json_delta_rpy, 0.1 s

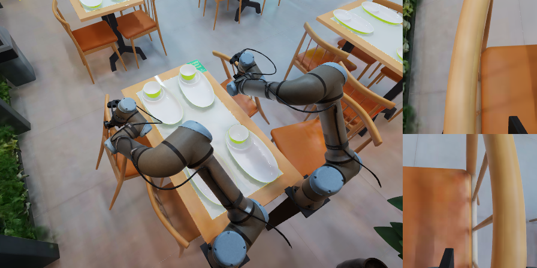R 814 -433 65, 42 -35 -83, 3 -92 40, 52. L 853 439 56, 42 36 -83, -1 -92 -40, 52. Camera -6 367 1104, 45 -27 -85, -52 -86 0

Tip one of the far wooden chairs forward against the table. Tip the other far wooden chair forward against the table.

{"right": {"position": {"x": -0.3, "y": 18.3, "z": 0.3}, "rotation": {"roll": -1.3, "pitch": -0.1, "yaw": 0.0}, "grip": 0.76}, "left": {"position": {"x": -0.1, "y": -17.0, "z": 1.0}, "rotation": {"roll": 1.3, "pitch": 0.1, "yaw": 0.0}, "grip": 0.19}}
